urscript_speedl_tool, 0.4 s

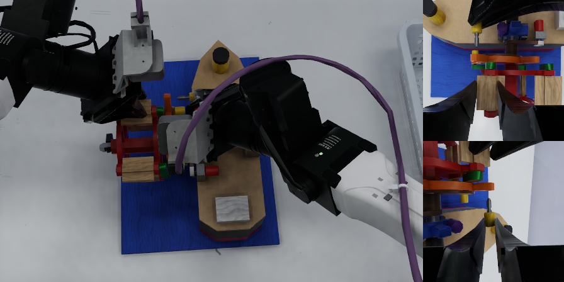R -11 696 340, -75 48 45, -6 -73 68, 12. L -92 683 329, 77 63 9, 8 4 -100, 24. Camera 860, 1 93 37, 100 -1 0

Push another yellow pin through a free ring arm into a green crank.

speedl(in_tool([0.000, 0.000, 0.000, 0.00, 0.00, 0.00]), a=5) # right
rq_move(255) # right
speedl(in_tool([0.005, -0.009, -0.003, -0.01, -0.01, -0.01]), a=5) # left
rq_move(149) # left
